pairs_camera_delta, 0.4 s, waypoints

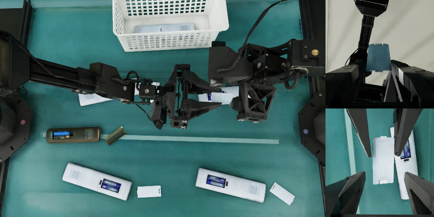R 155 -32 652, -27 22 94, 8 -96 25, 39. L 120 -26 686, 100 7 -2, 7 -88 47, 27. Camera 809, 0 -26 -96

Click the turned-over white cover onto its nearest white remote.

R: position x=+1 y=-1 z=-3 rotation rx=-0.1 ry=-0.2 rz=+0.1 grip=+1 | L: position x=+0 y=+0 z=-1 rotation rx=-48.6 ry=-3.3 rz=+0.9 grip=-6
